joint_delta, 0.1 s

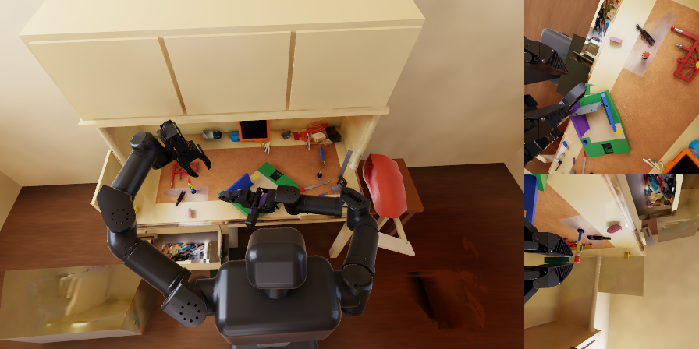R joints 105 -153 -85 -98 23 2 4, 461 197 153, 29 92 -25, 3 25 97, 8. L joints -132 49 -124 -74 -143 43 89, 488 255 320, -1 -26 -97, 47 -85 22, 45. Camera -165 36 1249, 55 -2 -83, -5 -100 -1

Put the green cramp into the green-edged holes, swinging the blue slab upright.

R511506464488454527490492 L500500500500500500500501
